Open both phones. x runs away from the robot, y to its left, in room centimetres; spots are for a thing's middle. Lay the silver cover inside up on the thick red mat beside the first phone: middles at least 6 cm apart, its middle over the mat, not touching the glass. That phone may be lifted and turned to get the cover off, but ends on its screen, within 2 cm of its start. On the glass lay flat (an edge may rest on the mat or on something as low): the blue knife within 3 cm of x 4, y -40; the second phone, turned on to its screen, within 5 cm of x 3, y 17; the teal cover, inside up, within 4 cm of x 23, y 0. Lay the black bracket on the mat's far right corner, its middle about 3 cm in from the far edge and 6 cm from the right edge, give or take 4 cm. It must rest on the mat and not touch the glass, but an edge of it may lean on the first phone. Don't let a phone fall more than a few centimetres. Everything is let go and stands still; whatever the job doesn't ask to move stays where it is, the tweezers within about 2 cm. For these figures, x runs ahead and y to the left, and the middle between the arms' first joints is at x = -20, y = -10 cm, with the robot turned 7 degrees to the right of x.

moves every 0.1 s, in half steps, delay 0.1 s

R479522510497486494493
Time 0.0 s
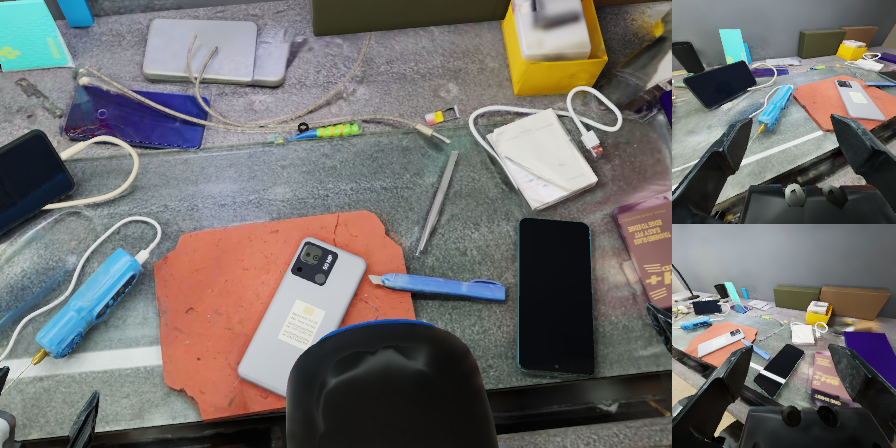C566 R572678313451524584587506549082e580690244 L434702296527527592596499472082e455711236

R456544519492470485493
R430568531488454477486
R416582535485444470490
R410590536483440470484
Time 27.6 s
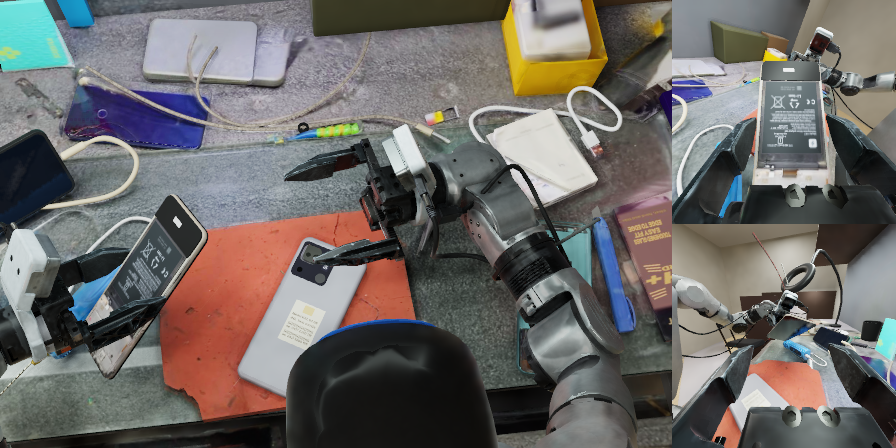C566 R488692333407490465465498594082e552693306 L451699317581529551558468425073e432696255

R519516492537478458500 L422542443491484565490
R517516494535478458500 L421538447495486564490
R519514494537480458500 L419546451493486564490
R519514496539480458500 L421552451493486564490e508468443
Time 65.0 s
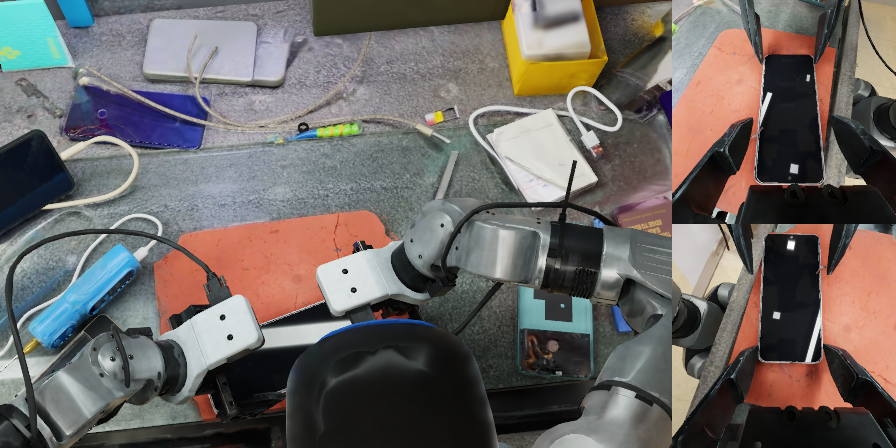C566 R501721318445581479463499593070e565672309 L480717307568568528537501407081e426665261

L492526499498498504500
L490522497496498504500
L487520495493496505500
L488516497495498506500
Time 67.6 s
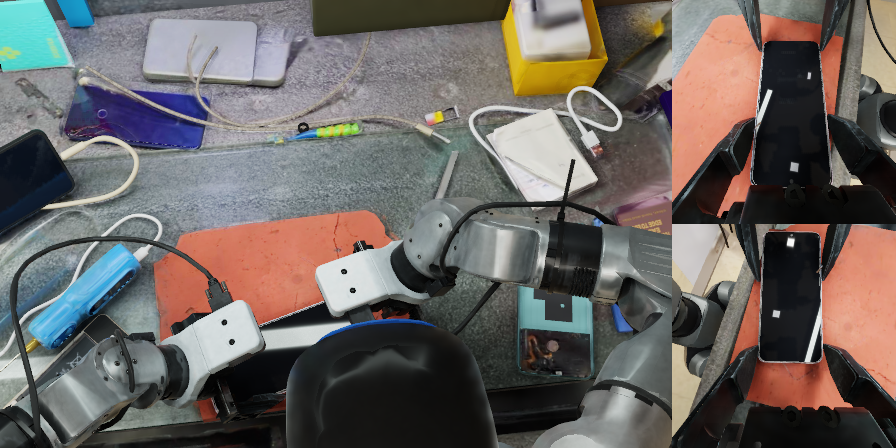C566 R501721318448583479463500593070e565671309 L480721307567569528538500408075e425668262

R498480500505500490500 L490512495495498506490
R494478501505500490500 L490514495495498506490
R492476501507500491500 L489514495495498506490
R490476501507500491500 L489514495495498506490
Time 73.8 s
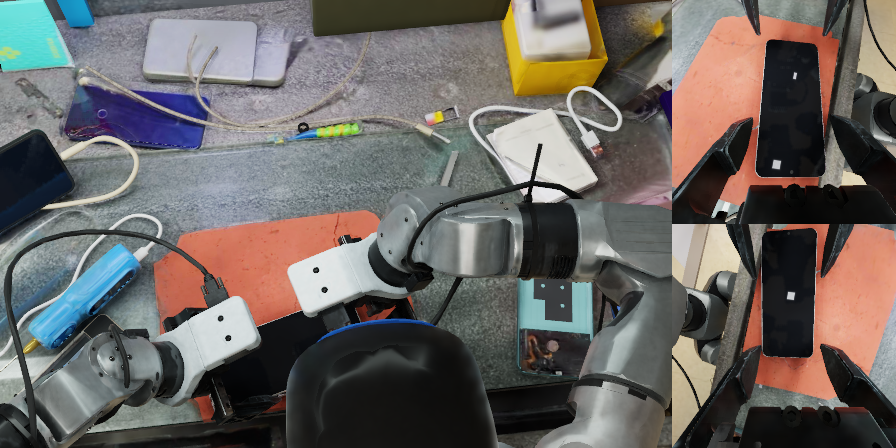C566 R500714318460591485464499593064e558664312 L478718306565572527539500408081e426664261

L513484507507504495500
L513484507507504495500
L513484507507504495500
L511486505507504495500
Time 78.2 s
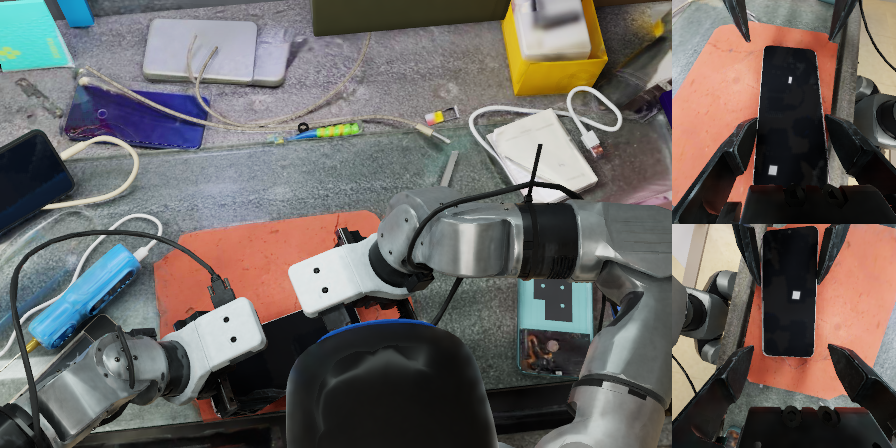C566 R501714318461591485464500593082e559665312 L480719307567569527536501407070e425667262

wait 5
R498506500494500515500
R496510500488500533500
R494510501487498545500
R487502505490496551500
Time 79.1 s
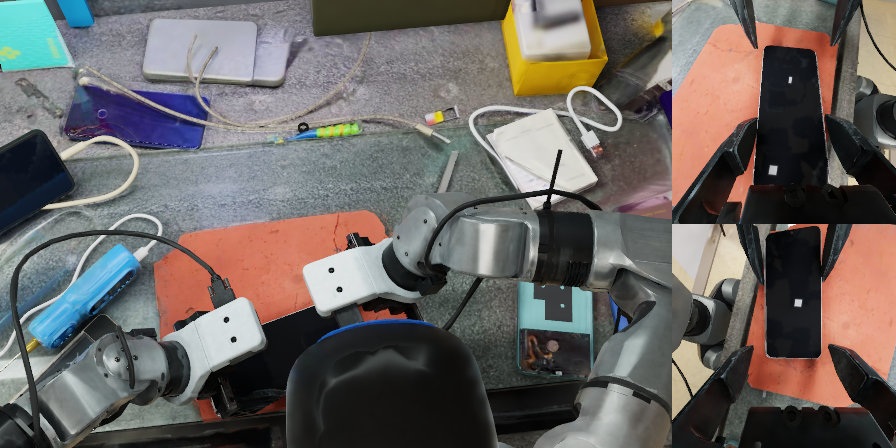C566 R501717316448583479466502594082e564669310 L480719307567569527536501407070e425667262

R487496505496496534500 L500494500
R489490505502496518500 L502488502
R492488503503496506500 L490476503
R496492504 L477468504
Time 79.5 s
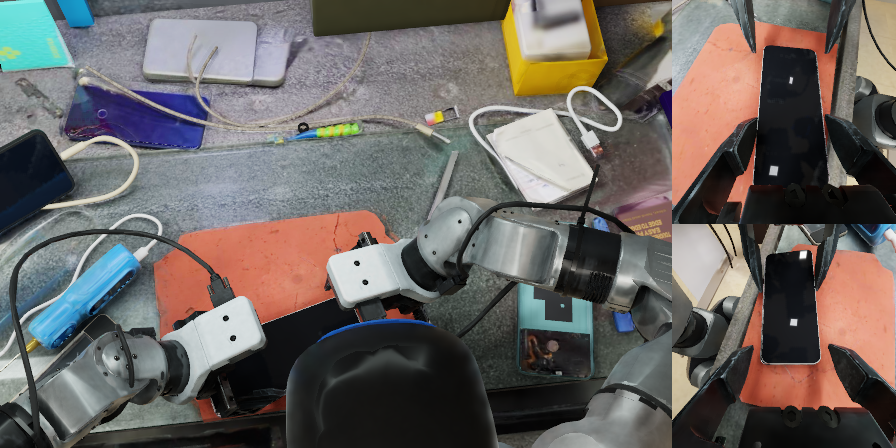C566 R500718317437574477465500594082e568673307 L480718307567570526537499407070e426664261

R496494504 L459460504
R496494502 L455456507507502495490
R496494502 L451450511509502487490
R496494502 L456444515511502477490
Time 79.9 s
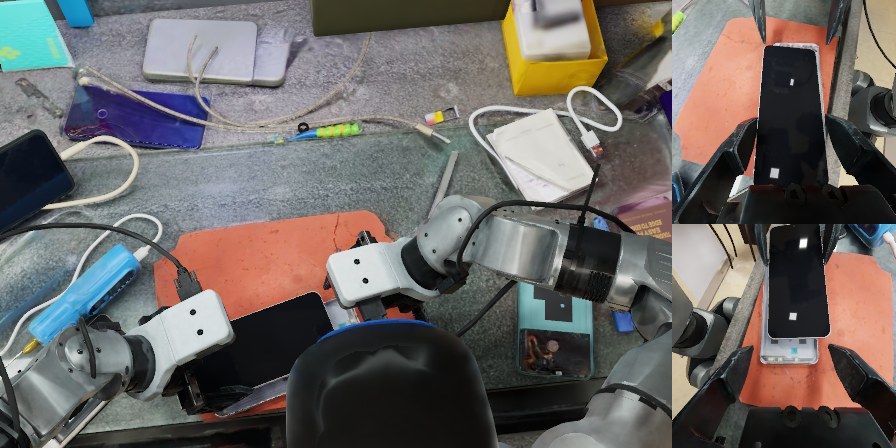C566 R500718317437574477465500594082e568673307 L471713306566570526537500407070e428657258

R496494502 L469432523513504459490
R496494502 L483424528516504447490
R496494502 L490418533519504440490
R496494502 L490414533521504440490
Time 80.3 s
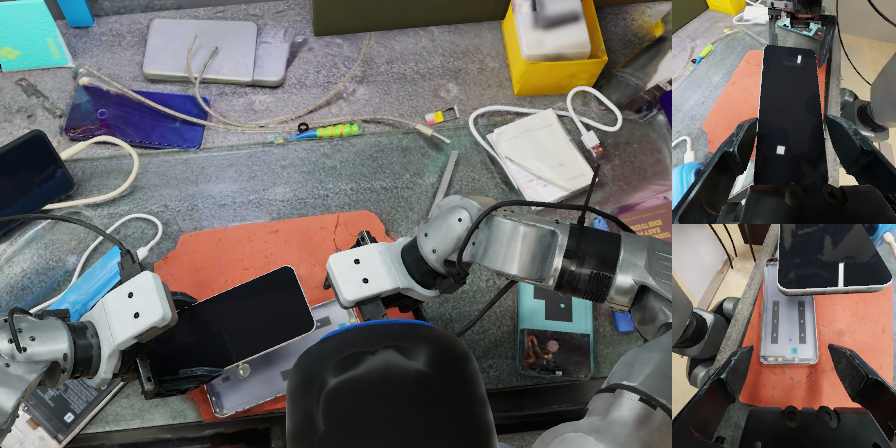C566 R500718317437574477465500594082e568673307 L467703310583549528535494406070e428657258

R498496502 L488414535521502440490
L486414535521502440490
L486412535521502440490
L484410532521502440490
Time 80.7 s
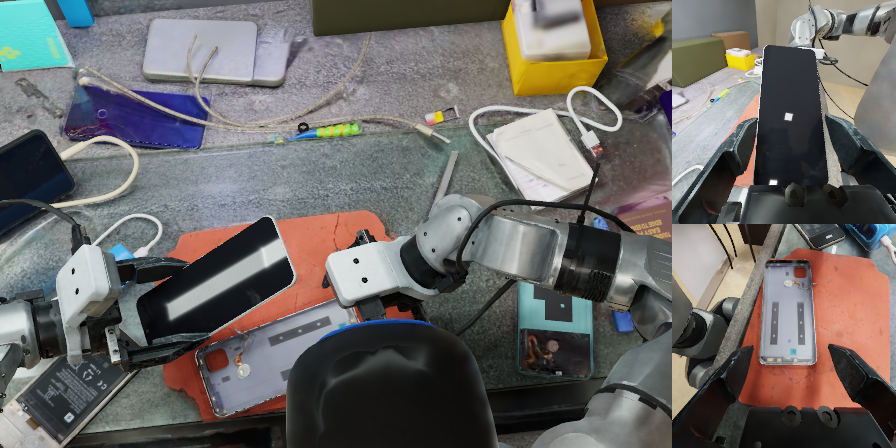C566 R499717317437574477465499594082e568673307 L466692315595514528530488405070e426665261

L482408532520502442490
L482410532520502442490
L483414530520500444490
L481418526520500446490e506556517
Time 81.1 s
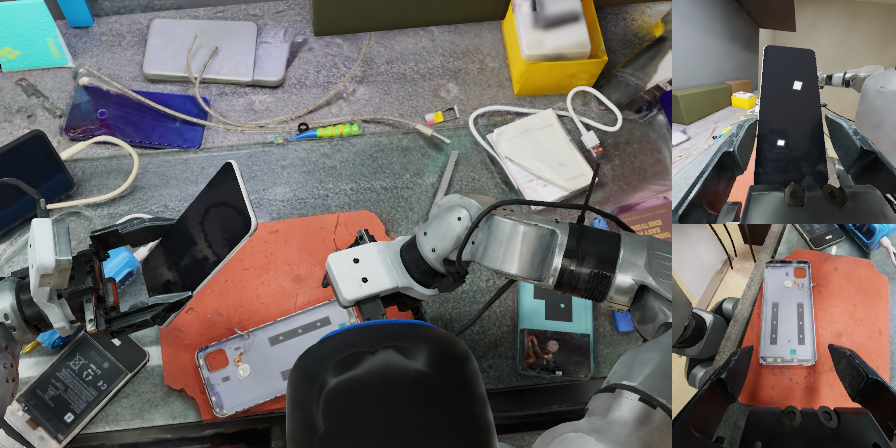C566 R499717317437574477465499594082e568673307 L464680320594478526524486404070e426674265

L484430520517500458490e507552511
L484440514515500469490
L491456507513498487490
L494472501511498495490
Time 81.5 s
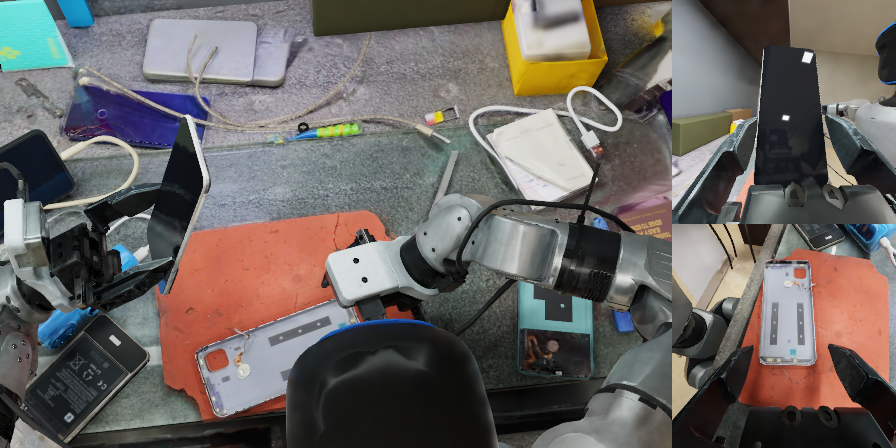C566 R499717317437574477465499594082e568673307 L463674323587458525521486403070e427681267

L496478500510498497490
L496480500508498499490
L496480500508498499490
L496480500508498499490
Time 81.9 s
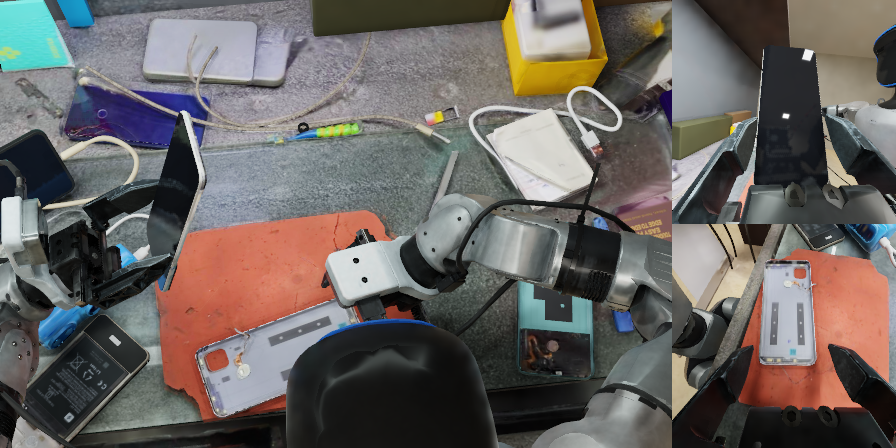C566 R499717317437574477465499594082e568673307 L463673323587457525521486403070e427682267

L496480498508498499490
L496480498508498499490
L496480500508498499490
L496482500508498499490
L496482500508498499490
L496482500508498499490
L498482498508498499490
R502514498500502502500 L498482498508498499490
R504526496 L498482498508498499490
R507534495 L498486500506498499490
R504534496 L498488500
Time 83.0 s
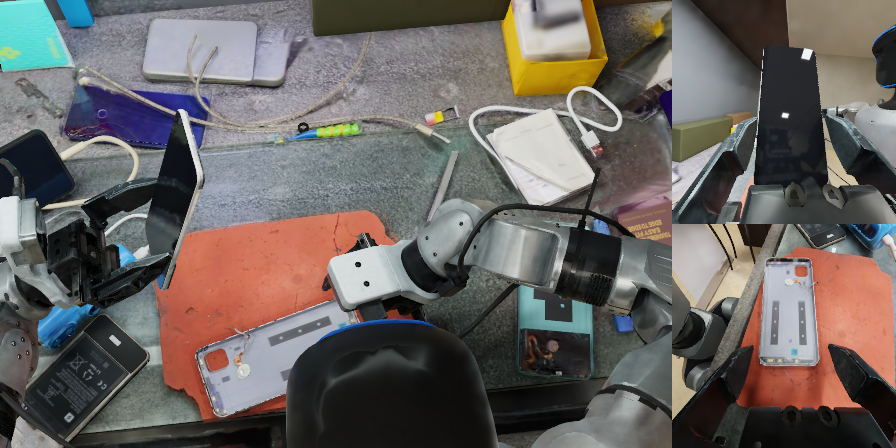C566 R500720317436573477465499594082e568674306 L463672323587457525521487403070e427681267

R502522498 L498488500
R502514498 L498488500
R502508498500500500460 L498488500
R502508496500500500460 L498488500
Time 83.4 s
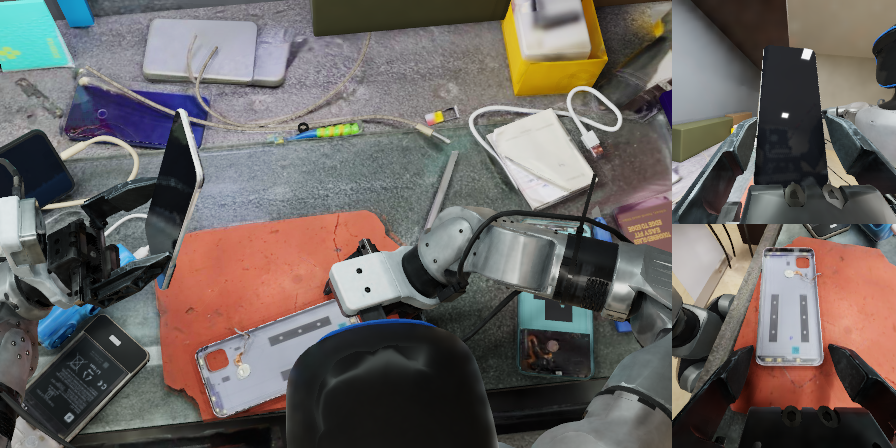C566 R500722317436573477465498594074e569676306 L463672323587457525521487403070e427681267

R502506496498500500460 L498488500
R502506496498502500460 L498490498
R502506496498502500460 L498492498
R502506496 L500494498
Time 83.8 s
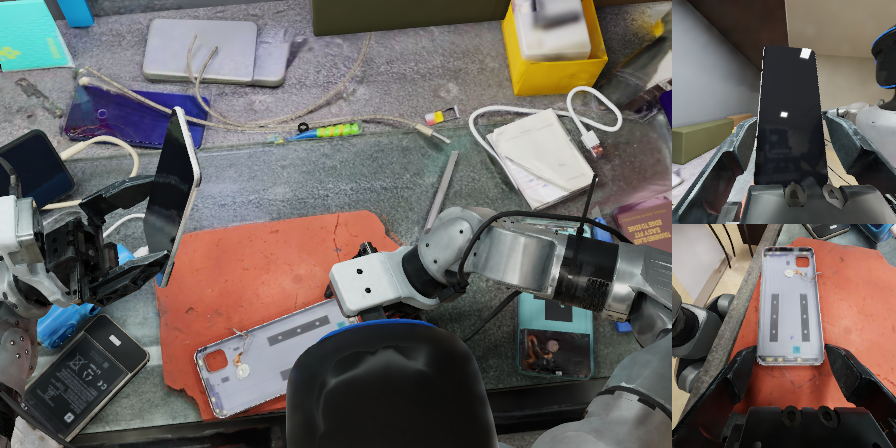C566 R500722317436573478465497594074e569676306 L462671323586456525522489403070e427681267

R502506496
R502506496
R502506496
R502506496
R502506496
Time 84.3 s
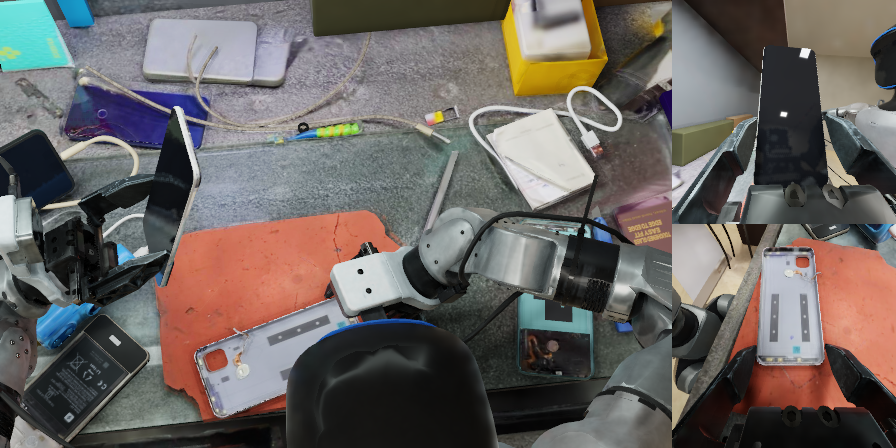C566 R500722317435573478465497594074e569676306 L462671323586456524522489403070e427681267

R502506496
R502506496
R502506496
R502506496
R502506496
R502506496
R502506496
R502494496
R502480498
R487474529496504498490
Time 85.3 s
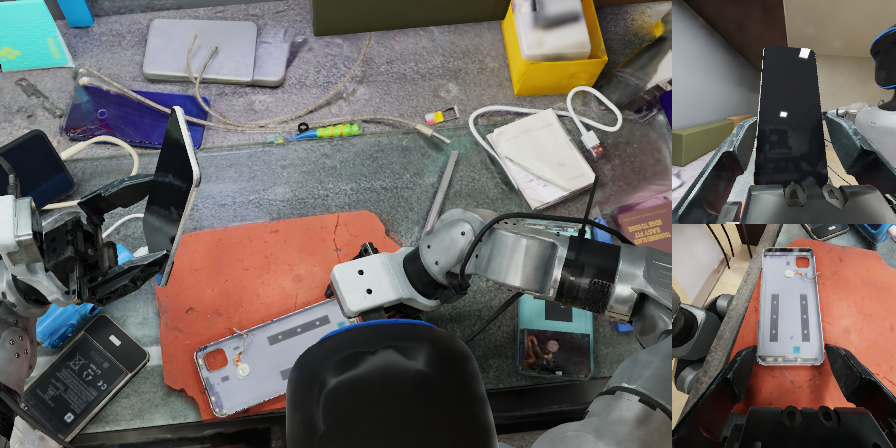C566 R500722317436573479466497594074e567676306 L462671323586456524522489403070e427681267

R469468561498508500490
R451474597498516502490
R447484615496520502490
R449496617498520502490
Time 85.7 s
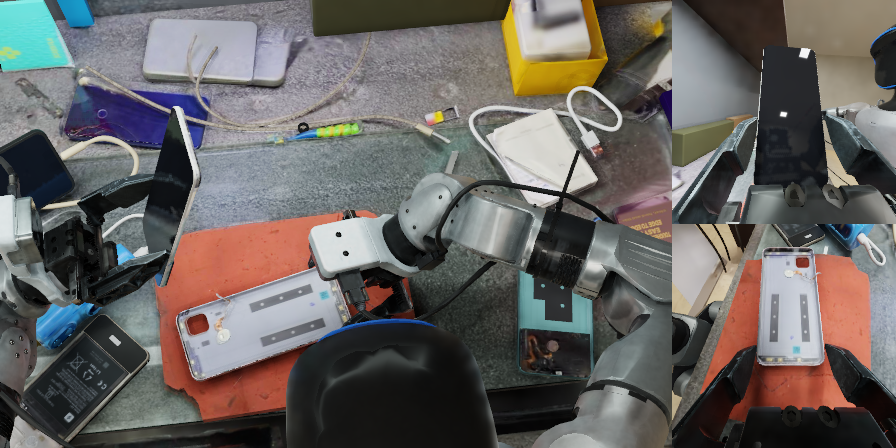C566 R494719327435573479470500595074e561675310 L462671323586456524522489403070e427681267

R458504612500518500490
R480514572502512498490
R496520540502506498490
R506514515
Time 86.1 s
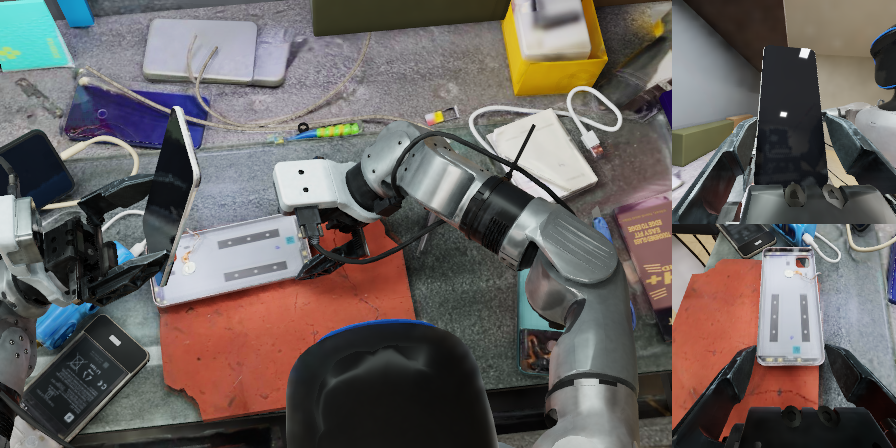C566 R487722342433573485480502598074e547677314 L462671323586456524522489403070e427681267

R500508504
R500506502
R500506502
R500506500502500498514
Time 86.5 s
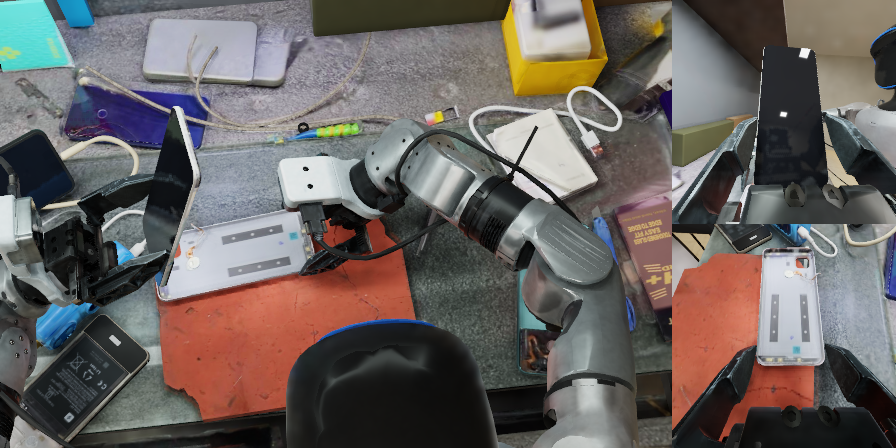C566 R487722343432572484479501598074e547677314 L462671323586456524522489403070e427681267

R502506500502500498509
R502504500502500498508
R498496500
R498496500
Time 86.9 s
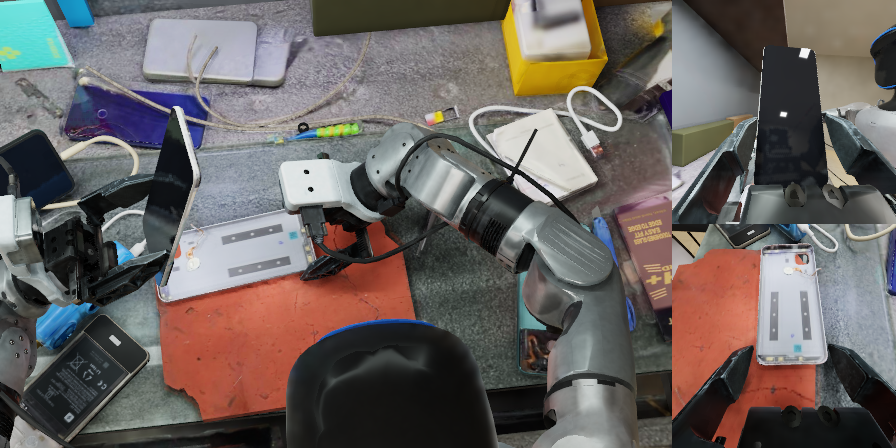C566 R487723342432572485480501598082e547678314 L462671323586456524522489403070e427681267

R500496502
R500496502
R500496502
R500496502
R500496502
R500496502
R500496502
R500496502
R500496502
R500496502
R500496502
R500496502
R500496502
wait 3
R510484503
R524472505
R534452504497500510500
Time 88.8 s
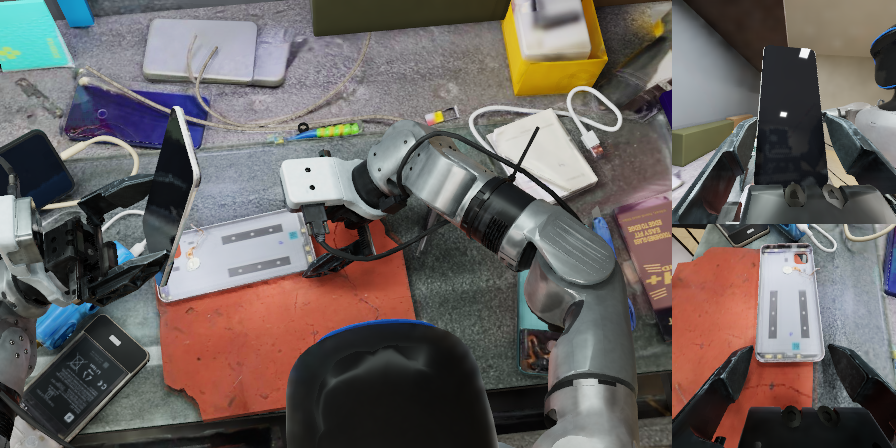C566 R489722344433573486480500598082e548677314 L462671323586456524522489403070e427681267

R534436502494500519500
R527422495487500541500 Le504522498
R521418488482500556500 Le506526497
R518416486480500568500
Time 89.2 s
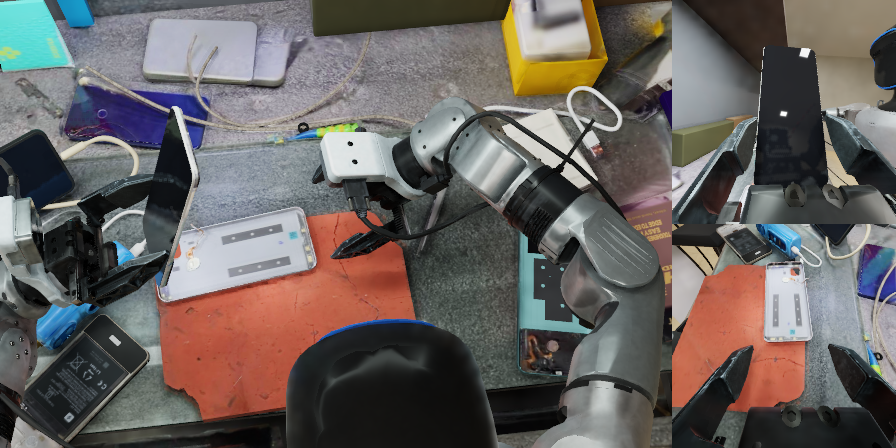C566 R496713344425564485481501598082e556675312 L462671323586455524522489403070e427682267

R513410487484500573500
R515408490484502573500
R519406492484504573500 L500504502
R523406492484504571500 Le506522501
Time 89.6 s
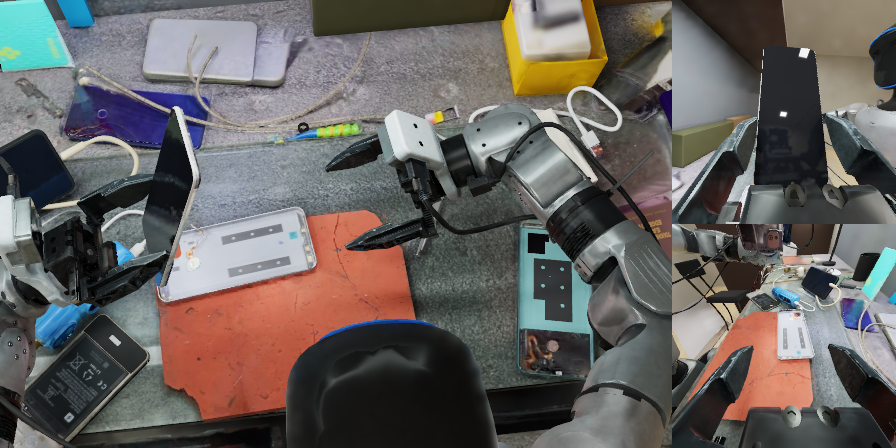C566 R498699342405524481481506598082e563681308 L462671323586456524522489403070e427685266

R525408493484504571500 Le508524501
R525408493484504571500
R527408491484504573500
R527410491484502573500e496546477
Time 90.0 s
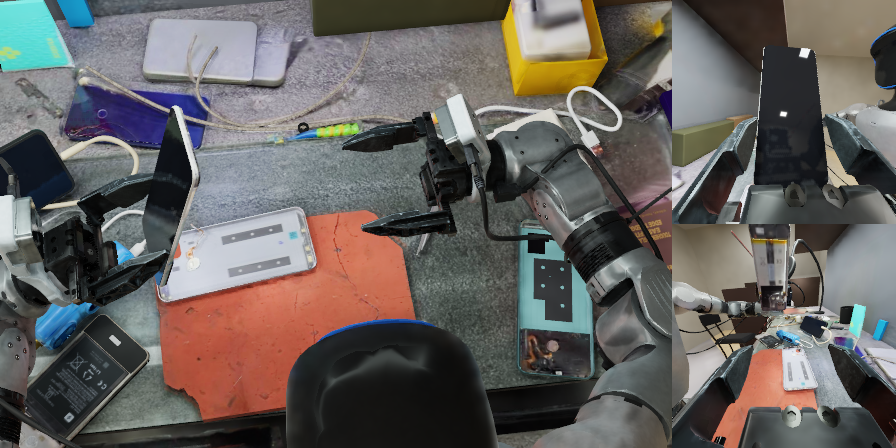C566 R501685340403483484482509598082e565687304 L462671323586456524522489403070e428687266

R529410491484502573500e490546477
R520412486484504569500
R510414481483504567500 Le506516501
R481438474489502549500 L549500511498504498490e515532514
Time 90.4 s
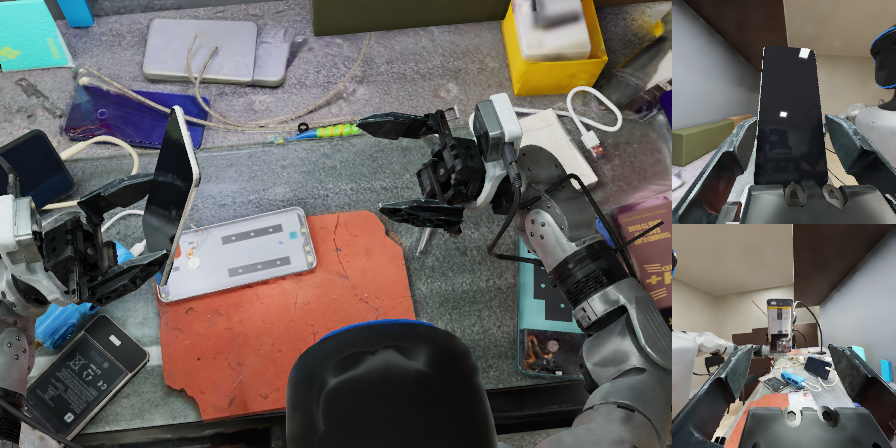C566 R503671338417445489480511597082e563694301 L462671323586455524522489403070e429689268

R461462470495502530500 L598500521498508496490
R459484473499502512500 L636498525498514498490
R462498476 L646502524498514498490
R477502485 L597504515498510500490
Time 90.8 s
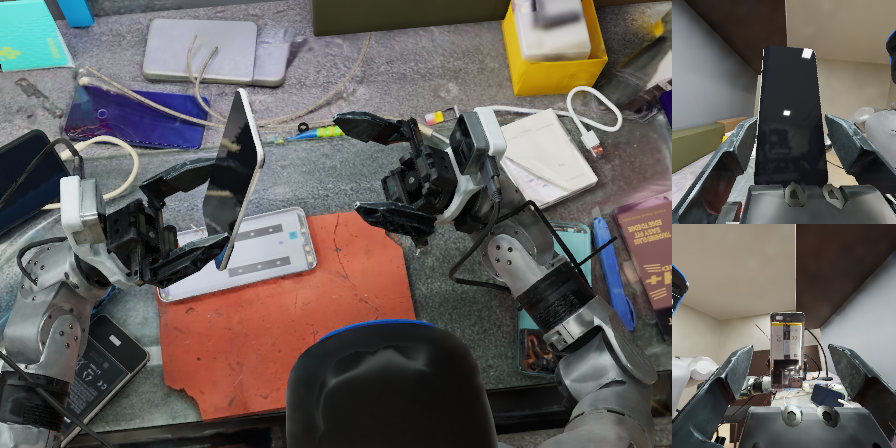C566 R496665334425434492480511597082e559699299 L481670328585452521517487402070e433695272

R489504491 L550506501
R497504494 L514502498
R499504494 L509498495
R499504494 L507496495
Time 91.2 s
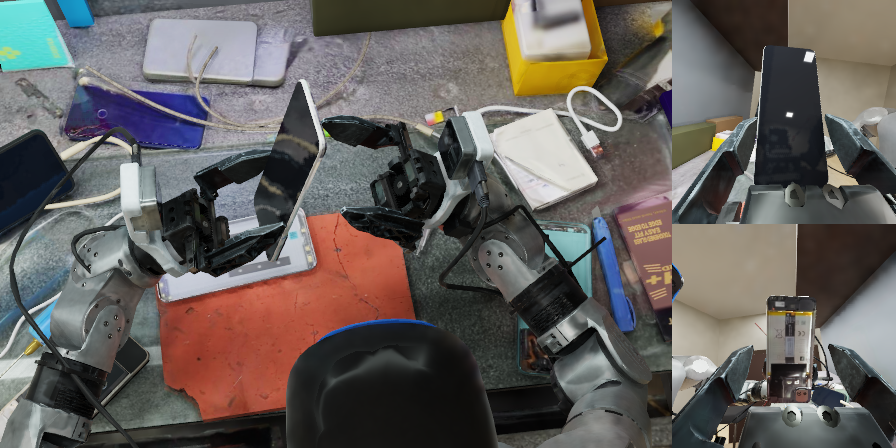C566 R495665334425434492480511597082e558699299 L486672329586453521516486402070e435697276

R498502496 L507496495
R498502496 L507496495
R498502496 L507496495
L507496495
L507496495
L507496495
L505496494
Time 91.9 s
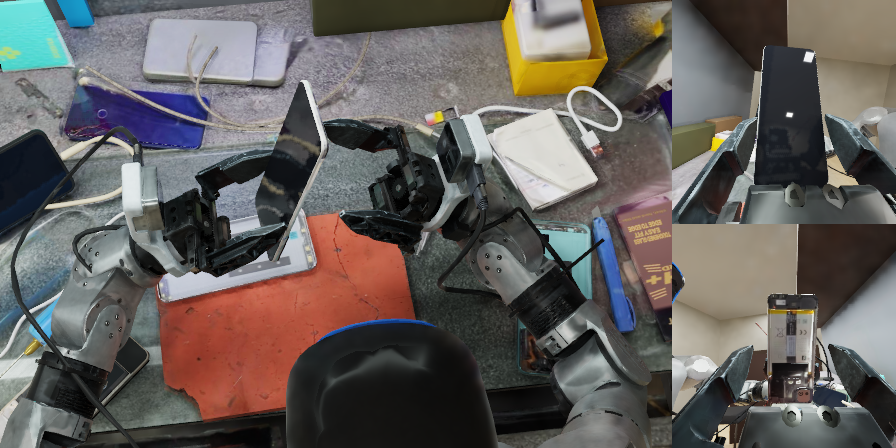C566 R495665333425434492479511597082e558699299 L487671329586453520515486402070e435697276

L502498496
hold
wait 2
R482496498500498498500
R464492496500496498500
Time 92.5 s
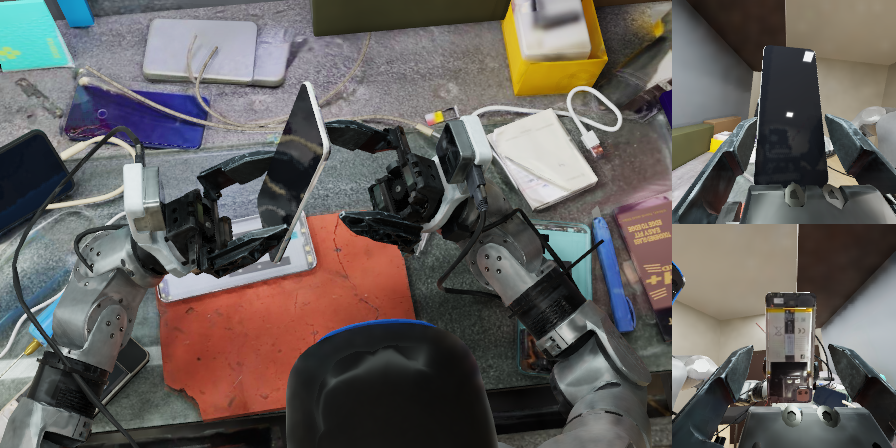C566 R495665333425434492479511597082e558699299 L487671329586453519515487402070e435697276

R470492497
R486498500
R498500504
hold
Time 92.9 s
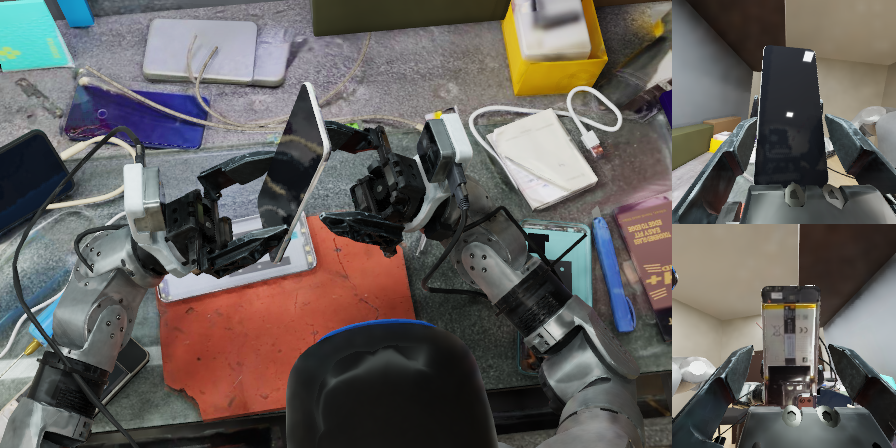C566 R491664332425434490478511597082e556699300 L487671329586453519514487402070e435697276

hold
hold
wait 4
R492498499
R486496496500498498500
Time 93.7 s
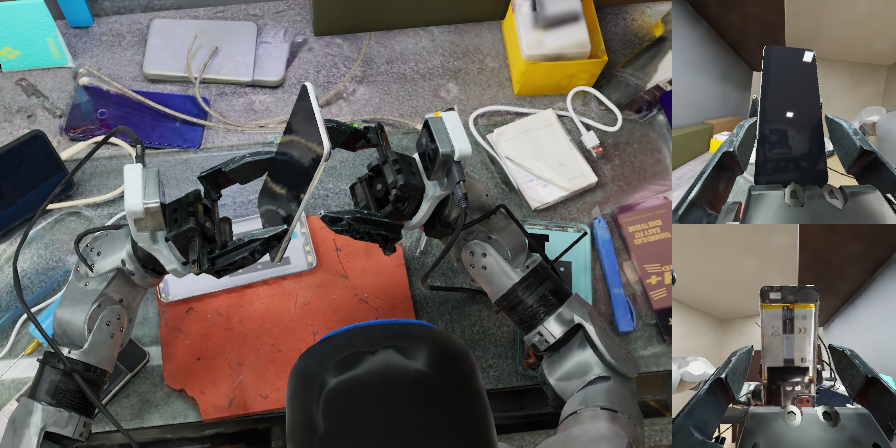C566 R490664333425435490478511597082e556699300 L487671329586453519514487402070e435697276

R482494496502498496500
R481494494
R486496496
R492500497
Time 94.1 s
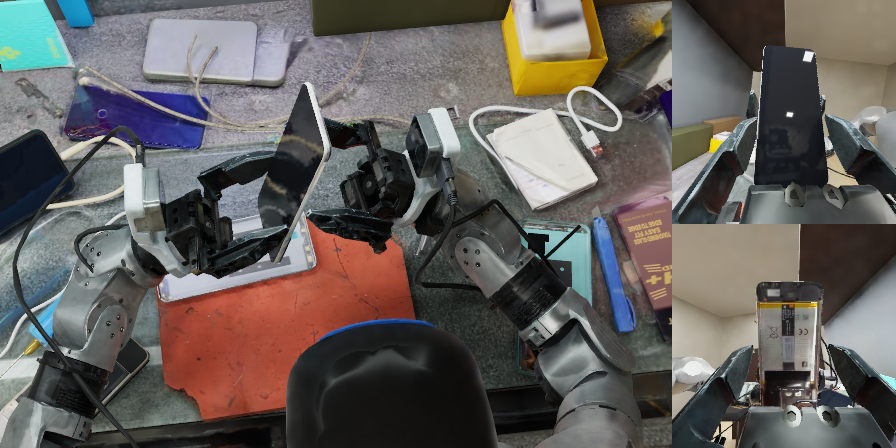C566 R488663332424436489477511597082e555698301 L487671329586453519514487402070e435697276

hold
hold
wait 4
R500498500500500498460
R500498500500500498460
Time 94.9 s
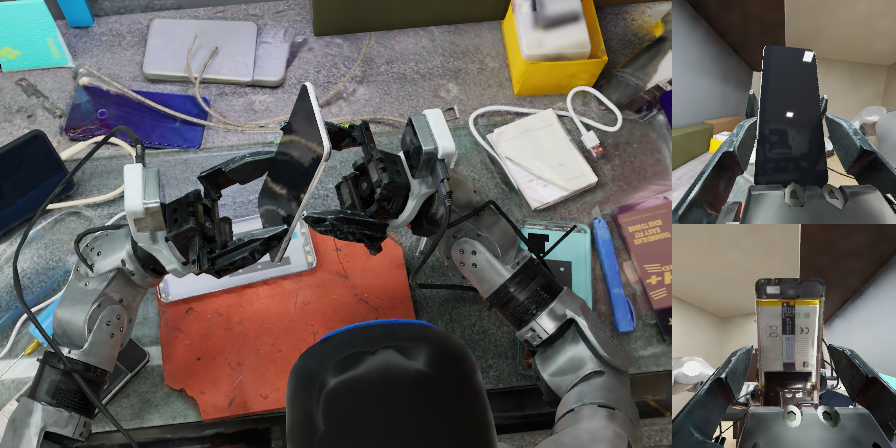C566 R487663332424436489477510597076e554698301 L487671329586453519515487402070e435697276

R500500500500500500460
R500500500500500500460
R500500500500500500460
hold
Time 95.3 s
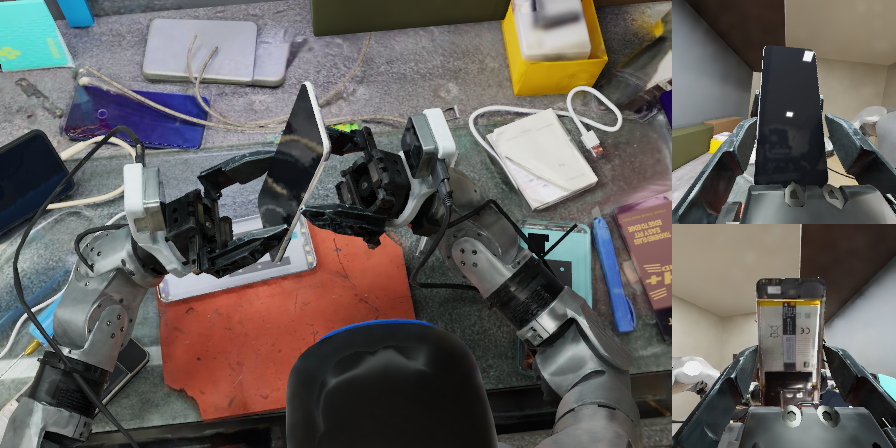C566 R487663332424437489477510597070e554698301 L487671329586453519515487402070e435697276

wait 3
L500500500500500500514
L500500500500500500513
L500500500500500500511
hold
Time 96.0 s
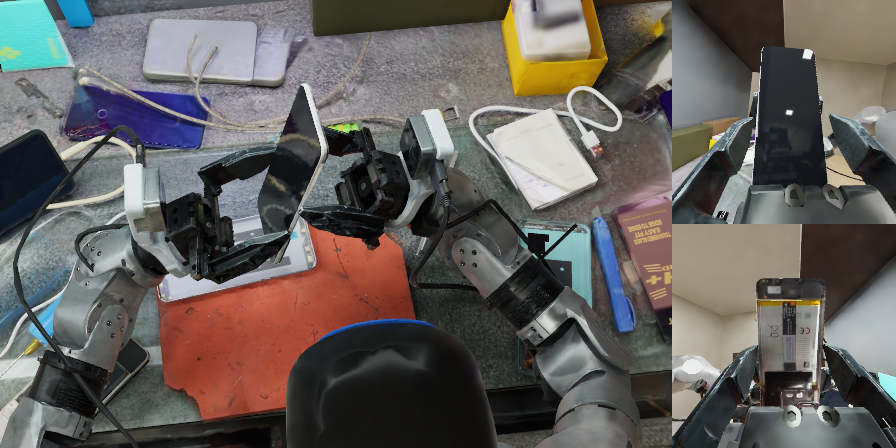C566 R487664332423437488477510597070e554698301 L487671328586453518514487402080e435697276

hold
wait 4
L482512498
L464520494
L432528497500492500500
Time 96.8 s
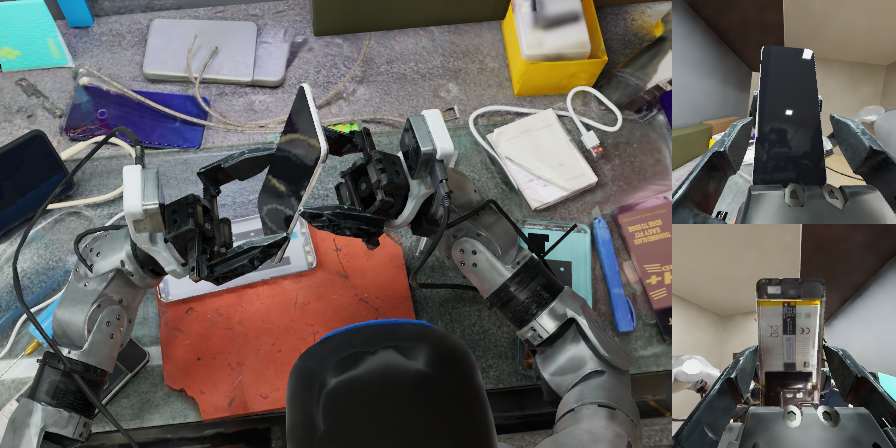C566 R487664332423437488477510597070e554698301 L486672328586453518514487402081e435697275

L411526502500484500500
R498514496504500484490 L400524513496474520500
R497530494507498469490 L399520523490468537500
R493550487512496449490 L419520523484472551500
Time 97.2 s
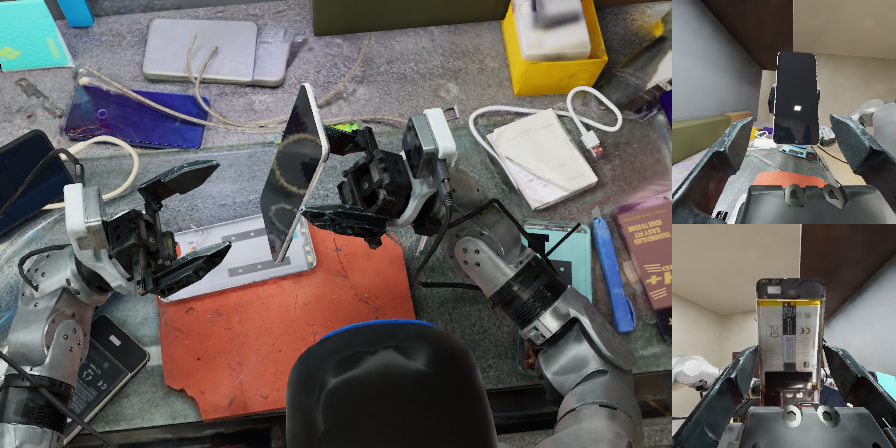C566 R488665332419442488479510597070e557696302 L469677329588463531528487405081e431692270

R486562480515494439490 L439524522480480554500
R488566481517496435490 L454528517476484558500
R488568481517496435490 L458528516476486558500
R492570483517496435490 L458534516474486557500e492452501
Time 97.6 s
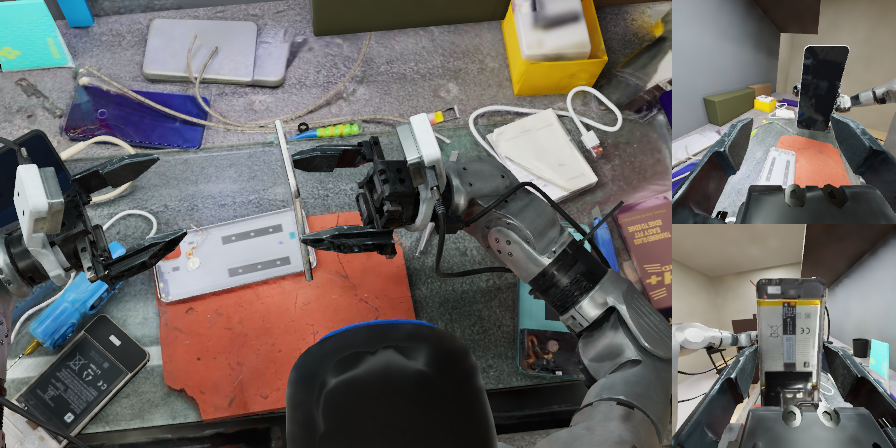C566 R487676329405477482479508597070e564689303 L460679332591498542541489410081e427681268

R492570483515496435490 L456534517474484557500
R494570485515498433490 L454534515473484559500
R497572488515498433490 L450532513473484561500
R499572490515500433490e492464517 L453538511472484557500
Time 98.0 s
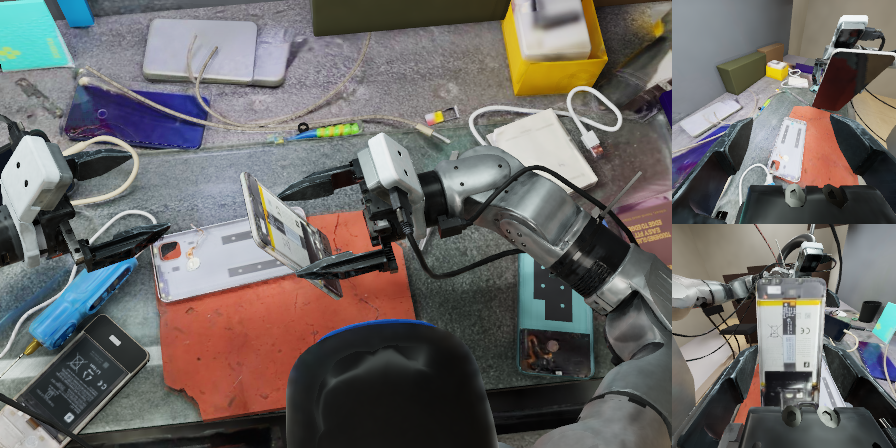C566 R486686326403511478478507597070e566682305 L455682334584529545549494413081e426673269

R501574492515500433490e484468520 L451540511472482553500
R503572494517502433490 L457536507477484544500
R504568498519502434490 L463530506482486534500
R506572497517502433490 L476522501488492519500
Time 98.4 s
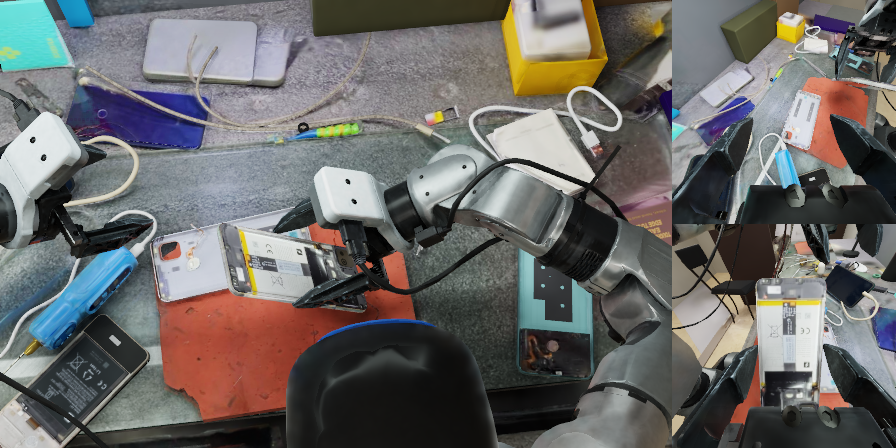C566 R486698322418553478477505597070e562674310 L449685336567559546557500418081e427668273

R508572499517502433490 L484514500493494509500
R510574501517504433490 L490508499
R512574503517504433490 L492504501
R513572507516506441490 L492502501
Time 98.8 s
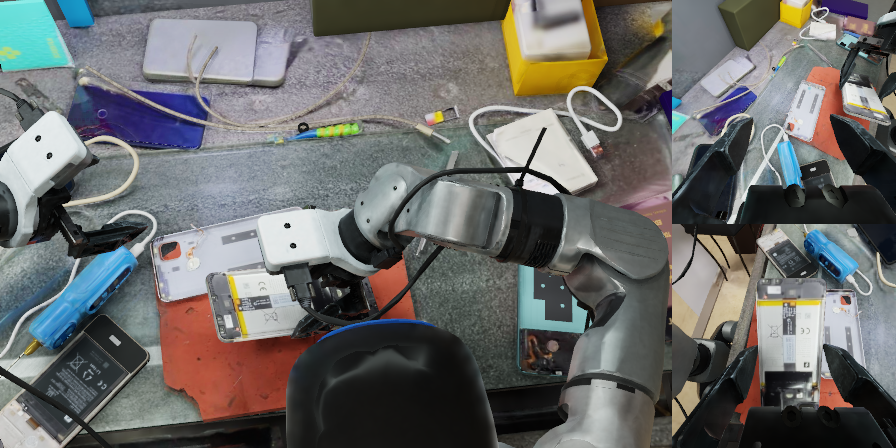C566 R486709318445581481474504596070e551668314 L448687336564562545557500418081e427668273

R515570514516508449490 L492502501
R514556520511510469490 L492502501
R510540521508510485490 L492502501
R507520525507508495490 L492500501
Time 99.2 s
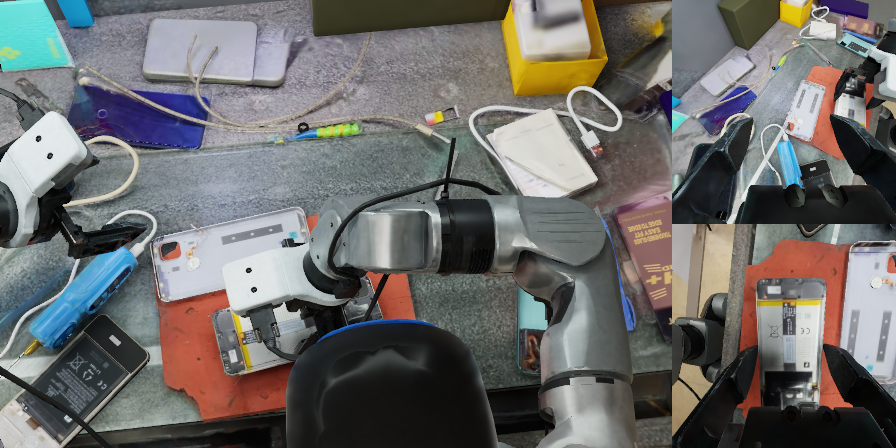C566 R487718318463592486475504597070e542667316 L448687336564563545557499418081e427668273

R504510519504506498490 L492500501
R502502518504506500490 L492502501
R500500516504506500490 L492502501
R502498516504506500490 L492502501
